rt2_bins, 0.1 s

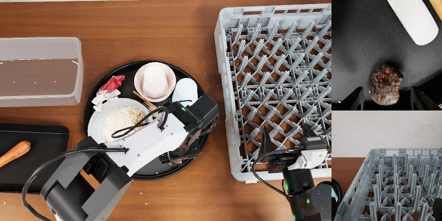R 245 -235 182, 100 7 -6, 7 -100 -3, 94. L 231 10 37, -1 1 -100, 18 -98 -1, 45. Camera 24 43 888, 36 -1 -93, -2 -100 0

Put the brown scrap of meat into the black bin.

0 128 128 128 128 128 128 0 128 128 126 128 128 128 133
